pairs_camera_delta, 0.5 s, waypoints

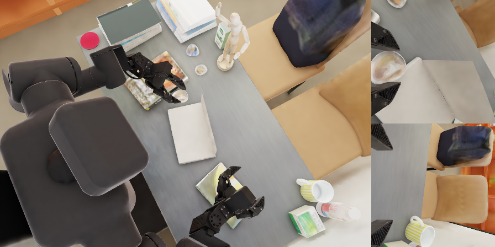R 218 187 831, 65 -33 68, 60 78 -19, 108. L -20 -115 1044, 67 42 61, -35 91 -24, 56. Camera 1057, 0 -23 -97

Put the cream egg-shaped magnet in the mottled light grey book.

L: position x=+28 y=+146 z=-37 rotation rx=+0.7 ry=+6.2 rz=+25.2 grip=-17
